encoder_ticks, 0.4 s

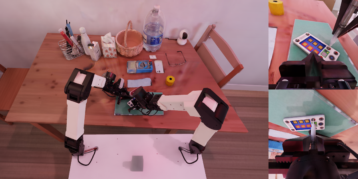R joints 55 95 50 -8 13 15, 261 -3 74, 50 32 -81, -57 82 -2, 11. L joints -21 124 67 -16 63 64, 311 23 25, -21 -89 -41, -97 15 17, 0. Camera -165 32 923, 51 -2 -86, -1 -100 2
2672,3133,2621,1957,2201,2222,11,1812,3463,2814,1864,2766,2773,0

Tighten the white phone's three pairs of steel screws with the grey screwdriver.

2721,3177,2689,1858,2328,2455,0,1812,3466,2814,1864,2742,2775,0
